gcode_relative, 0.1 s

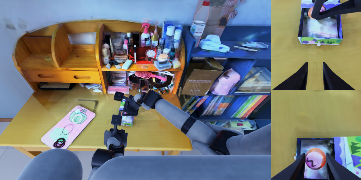R 488 120 73, 8 57 -82, 99 -14 -1, 32. L 389 138 47, 76 -11 -64, -14 -99 1, 24. Base. Camera 63 62 675, 70 0 -71, 0 -100 0

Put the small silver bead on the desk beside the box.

T1 G91 G1 X0.2 Y-0.1 Z-1.1 A0.0 B0.0 C0.0 S27.9
T2 G91 G1 X0.0 Y0.0 Z0.0 A0.0 B0.0 C0.0 S23.8
